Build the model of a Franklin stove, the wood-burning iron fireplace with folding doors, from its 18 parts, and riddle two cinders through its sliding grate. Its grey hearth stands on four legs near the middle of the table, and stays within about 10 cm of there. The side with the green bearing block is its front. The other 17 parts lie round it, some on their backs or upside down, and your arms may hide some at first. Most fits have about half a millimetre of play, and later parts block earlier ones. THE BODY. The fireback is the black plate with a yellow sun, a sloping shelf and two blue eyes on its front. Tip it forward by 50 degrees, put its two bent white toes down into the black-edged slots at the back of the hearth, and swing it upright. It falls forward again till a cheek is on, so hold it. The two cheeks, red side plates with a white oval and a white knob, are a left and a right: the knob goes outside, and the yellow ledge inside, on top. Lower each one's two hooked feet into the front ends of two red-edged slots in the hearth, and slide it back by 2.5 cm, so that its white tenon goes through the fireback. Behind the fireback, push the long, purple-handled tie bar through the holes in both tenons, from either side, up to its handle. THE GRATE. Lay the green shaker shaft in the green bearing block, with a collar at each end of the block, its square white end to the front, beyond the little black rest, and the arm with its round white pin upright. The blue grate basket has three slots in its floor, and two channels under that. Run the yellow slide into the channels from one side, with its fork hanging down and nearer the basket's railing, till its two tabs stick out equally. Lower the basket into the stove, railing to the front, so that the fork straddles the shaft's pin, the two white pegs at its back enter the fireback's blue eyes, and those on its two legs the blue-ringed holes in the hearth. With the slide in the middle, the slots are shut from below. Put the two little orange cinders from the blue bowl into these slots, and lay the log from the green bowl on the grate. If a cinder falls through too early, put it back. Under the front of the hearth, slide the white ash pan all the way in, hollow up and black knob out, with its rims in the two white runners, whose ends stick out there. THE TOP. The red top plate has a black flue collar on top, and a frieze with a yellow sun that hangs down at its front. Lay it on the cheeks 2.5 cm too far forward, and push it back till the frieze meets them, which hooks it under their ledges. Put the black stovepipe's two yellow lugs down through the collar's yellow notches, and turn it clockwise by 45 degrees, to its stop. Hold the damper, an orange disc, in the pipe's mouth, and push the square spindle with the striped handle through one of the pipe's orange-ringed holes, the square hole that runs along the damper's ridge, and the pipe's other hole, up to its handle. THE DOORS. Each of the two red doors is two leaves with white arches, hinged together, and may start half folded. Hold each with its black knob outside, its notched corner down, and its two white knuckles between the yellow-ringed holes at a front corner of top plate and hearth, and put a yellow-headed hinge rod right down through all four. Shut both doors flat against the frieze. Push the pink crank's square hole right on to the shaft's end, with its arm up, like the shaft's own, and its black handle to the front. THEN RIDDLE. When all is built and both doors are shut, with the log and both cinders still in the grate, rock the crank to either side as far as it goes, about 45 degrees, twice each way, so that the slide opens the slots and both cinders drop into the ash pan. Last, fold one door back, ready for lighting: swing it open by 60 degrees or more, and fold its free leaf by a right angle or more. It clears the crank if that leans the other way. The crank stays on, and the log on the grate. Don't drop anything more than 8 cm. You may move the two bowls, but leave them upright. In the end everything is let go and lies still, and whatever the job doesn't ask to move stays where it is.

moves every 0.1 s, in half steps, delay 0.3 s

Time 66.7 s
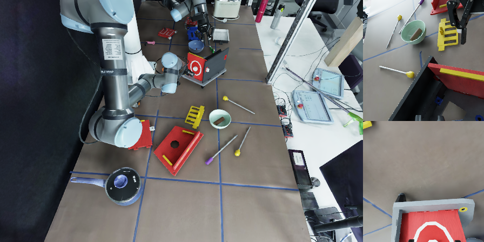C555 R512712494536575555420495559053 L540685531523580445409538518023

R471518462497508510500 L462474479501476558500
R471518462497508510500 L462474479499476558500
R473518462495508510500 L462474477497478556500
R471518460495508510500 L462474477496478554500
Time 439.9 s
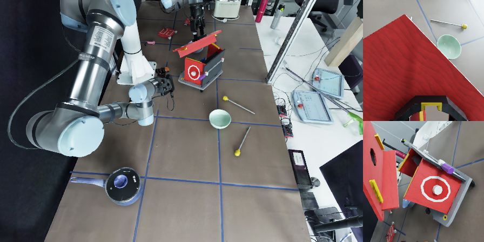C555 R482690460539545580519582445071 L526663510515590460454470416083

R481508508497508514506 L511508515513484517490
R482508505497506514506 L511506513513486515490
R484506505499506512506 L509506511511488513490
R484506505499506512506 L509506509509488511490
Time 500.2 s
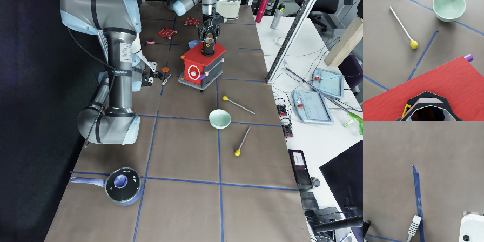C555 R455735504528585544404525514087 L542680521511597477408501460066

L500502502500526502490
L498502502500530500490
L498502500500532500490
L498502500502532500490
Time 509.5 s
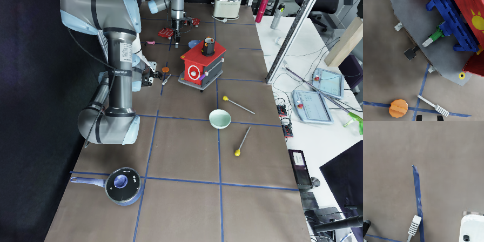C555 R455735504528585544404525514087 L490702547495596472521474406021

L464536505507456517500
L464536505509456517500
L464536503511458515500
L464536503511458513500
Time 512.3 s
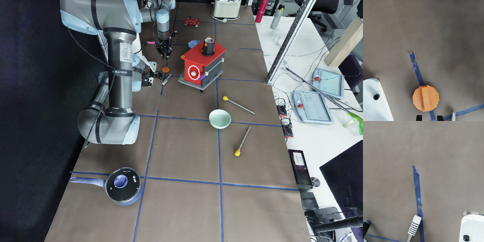C555 R455735504528585544404525514087 L469729550499600498592500461021

L498512498502492500500
L498510496500492500500
L498508496500492500500
L498508496500494498500
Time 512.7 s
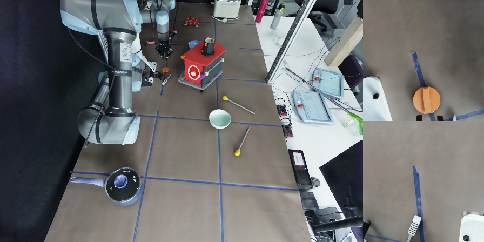C555 R455735504528585544404525514087 L469731550499600499594500466021

L498508498500494498500
L498508498500494498500
L498508498
L500510500502494500500
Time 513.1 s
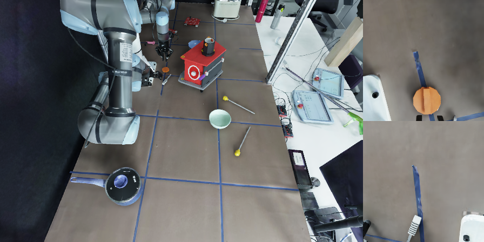C555 R455735504528585544404525514087 L469732550500600499595500468021

L500510500502494500500
L500510500502494500500
L500508498500494500500
L500506498
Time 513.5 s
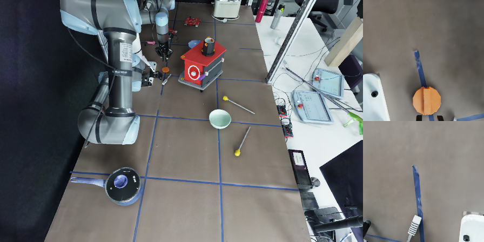C555 R455735504528585544404525514087 L469733550500600499596499471021

L498504496
L498504498
hold
hold
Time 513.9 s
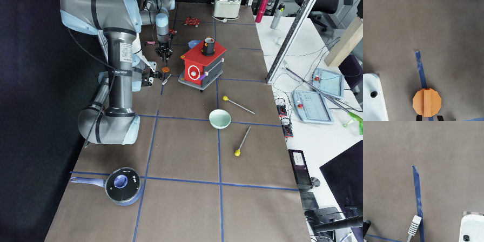C555 R455735504528585544404525514087 L469734550500600500596500473021

hold
hold
hold
hold
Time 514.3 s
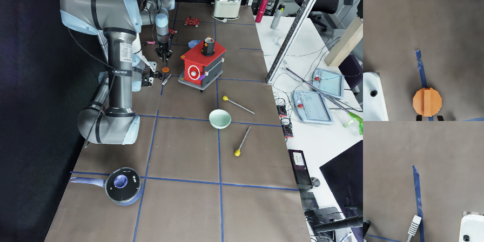C555 R455735504528585544404525514087 L469734550500600499596499473021

L502510500
L502522500
L502534500
L500536500
L500540500
L500542500
L500546500
L500548500
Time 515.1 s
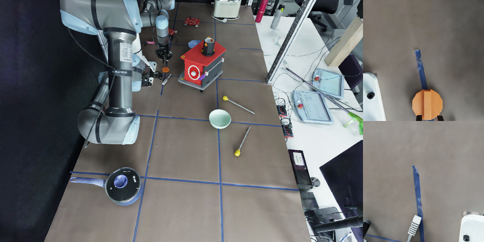C555 R455735504528585544404525514087 L469737550500600499596499473021

L500548500
L500550500
L500550500
L500544500
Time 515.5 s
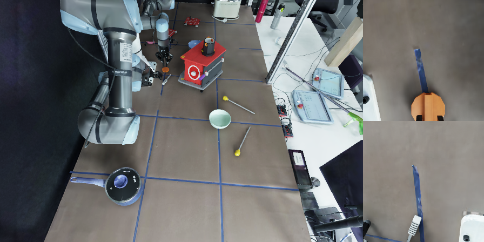C555 R455735504528585544404525514087 L469743550500600499596499473021

L500538500
L500532500
L500522500
L500514500
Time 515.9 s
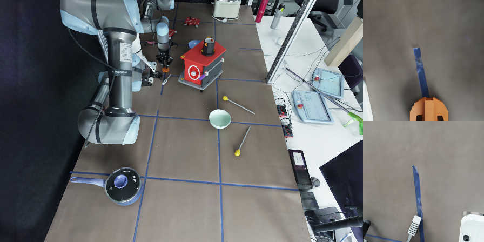C555 R455735504528585544404525514087 L469749550500600499596499473021

L500508500500500502479
L500504500500500502479
L500500500500500502479
hold
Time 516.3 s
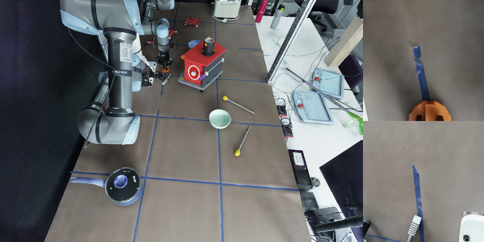C555 R455735504528585544404525514087 L469752550500600499596499473021

L504498500502500500489
L504498500502500500489
L504498500502500500489
hold
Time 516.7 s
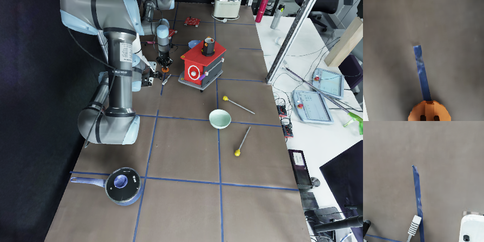C555 R455735504528585544404525514087 L468752549499600499596500473012

hold
hold
hold
hold
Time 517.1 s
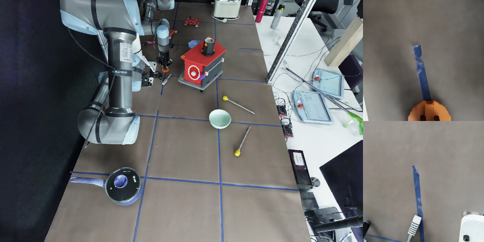C555 R455735504528585544404525514087 L468752549499600500596501473011

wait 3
L502490502
L502482502
L502470502
L502460500
L504452500
L504448500
L504446498
L504444498
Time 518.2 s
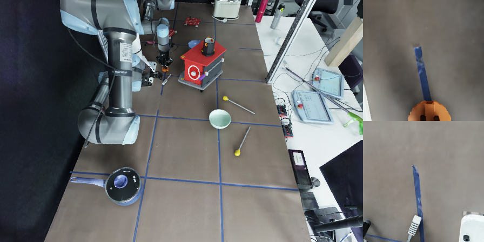C555 R455735504528585544404525514087 L468750550499600500596501473011

L502444498
L502450498
L502458498
L502468498
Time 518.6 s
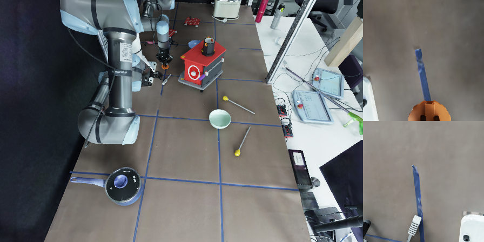C555 R455735504528585544404525514087 L468744550499600501596501473011

L502478498
L502484498
L504488498
L504492498
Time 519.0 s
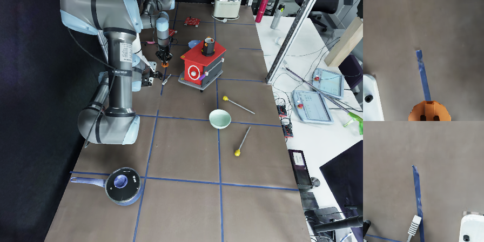C555 R455735504528585544404525514087 L468740550499600501596501473011

L504492498
L502496498
hold
hold
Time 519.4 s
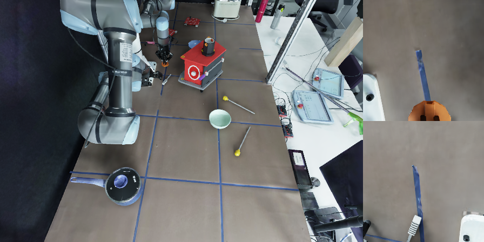C555 R455735504528585544404525514087 L468739550499600500596501473011

hold
hold
R506494501502504504477 L500492500
R512488503503510508477 L500484502
R523490506503518516460 L504472502
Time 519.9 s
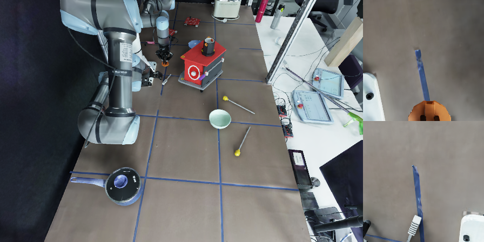C555 R455735504528585544404525514087 L469738550499600500596501473012

R533492509504526522460 L506464503
R539496509504532526460 L510458505
R545500508506536530466 L513456507
R545504508505538532477 L515456509
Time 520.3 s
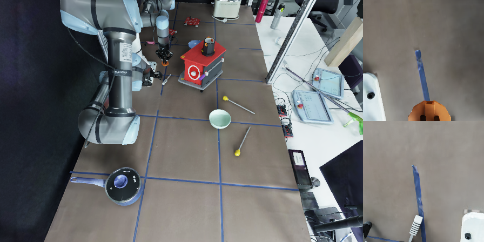C555 R456734504527586544404522517070 L469736550500600500596500473012

R545510508505538532483 L517456511
R539514509504530526491 L519456512
R531516507502524520500 L519456512498502500490
R523514506501514514500 L521458512
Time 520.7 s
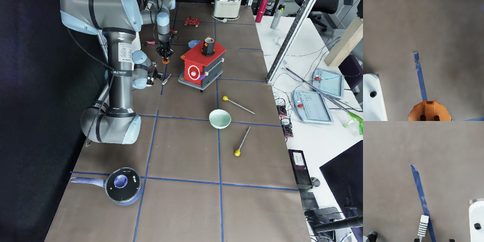C555 R461734505523588542406510531035 L470731550500600500596500473012

R514510503501508508500 L523458512
R508506501500504504500 L525460514
R504504500 L527462516
L527462516
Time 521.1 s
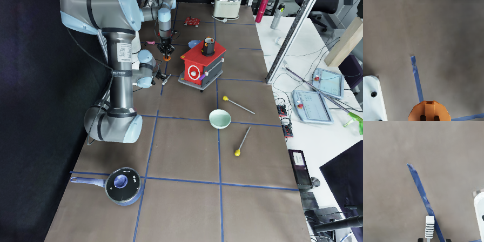C555 R465736506519589541409501541030 L473726551500600500596500473012

L527462516
L527462514
L527462514
L527462512500502500490
